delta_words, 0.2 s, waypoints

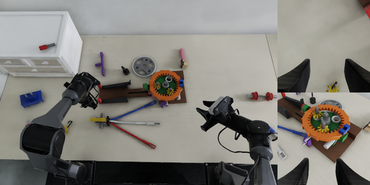R 220 798 253, -57 58 58, 72 2 69, 34. L -301 881 320, -32 95 7, 78 30 -56, 43. Camera 989, -4 93 37, 100 4 0

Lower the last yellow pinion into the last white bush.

R right 0 tipaway 0 open 1 L left 25 down 12 near 25 tipnear 6 cw 2 tipright 1
